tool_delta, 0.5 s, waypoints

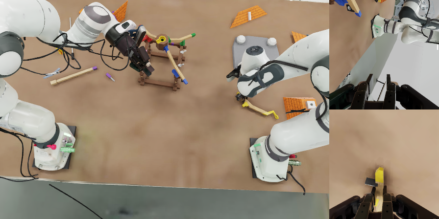R 444 1183 505, 16 96 -21, 75 2 66, 16. L -48 884 500, 67 23 -70, 37 -93 5, 31. Camera 1205, 2 94 35, 100 -2 0

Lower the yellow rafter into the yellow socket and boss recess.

R484498445500500500484 L500500500500500500501
